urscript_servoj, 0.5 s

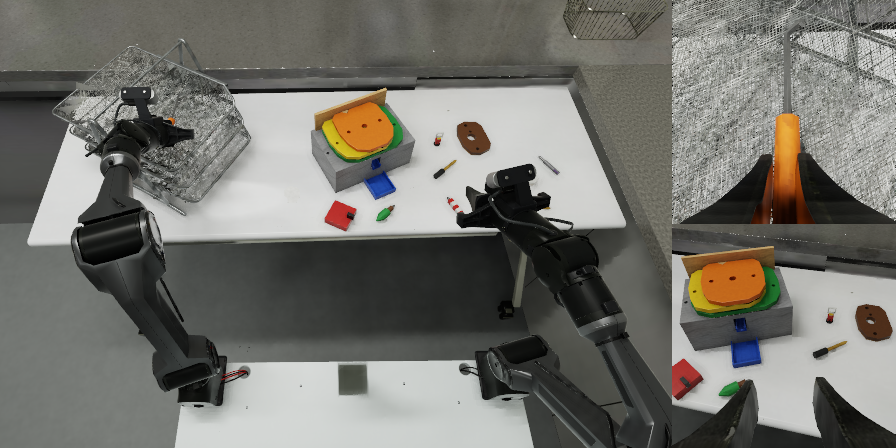R joints 15 45 -41 0 29 0, 261 -228 284, 85 21 -48, 24 -97 1, 32. L joints 18 108 -81 -33 26 42, 505 402 179, 74 0 -67, 0 -100 -1, 14. Camera -141 47 895, 49 -2 -87, -3 -100 1
servoj([0.2614, 0.7777, -0.7172, 0.0027, 0.5135, 0.0022]) # right
rq_move(173) # right
servoj([0.3165, 1.8896, -1.4086, -0.5748, 0.4475, 0.7332]) # left
rq_move(218) # left

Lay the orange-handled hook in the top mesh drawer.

rq_move(172) # right
servoj([0.3153, 1.8886, -1.4051, -0.5748, 0.4475, 0.7333]) # left
rq_move(168) # left
